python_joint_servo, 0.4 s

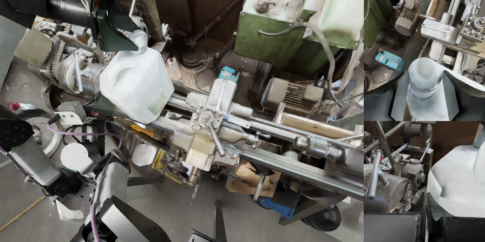R joints 68 124 73 71 47 -16, 330 180 215, 92 31 23, 32 -95 1, 0. L joints -7 122 136 -64 54 41, 467 96 300, 28 -85 -45, -95 -33 3, 49. Camera 222 -195 648, 21 26 -94, 36 -92 -18
right.servo_j([1.182, 2.160, 1.266, 1.239, 0.824, -0.271])
right.gripper.move(0.000)
left.servo_j([-0.128, 2.124, 2.381, -1.120, 0.940, 0.724])
left.gripper.move(0.049)

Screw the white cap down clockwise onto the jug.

right.servo_j([1.217, 2.158, 1.253, 1.278, 0.863, -0.299])
left.servo_j([-0.106, 2.071, 2.335, -1.076, 0.953, 0.693])
left.gripper.move(0.082)
